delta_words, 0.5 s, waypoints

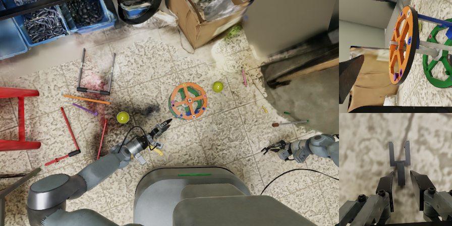R 702 1075 -160, -21 97 -16, -63 -1 78, 22. L 91 942 -3, 81 17 56, 0 96 -29, 100. Camera 1105, 9 100 5, 100 -9 0

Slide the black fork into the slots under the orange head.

R left 3 down 16 near 3 tipaway 0 close 4 L right 0 close 1
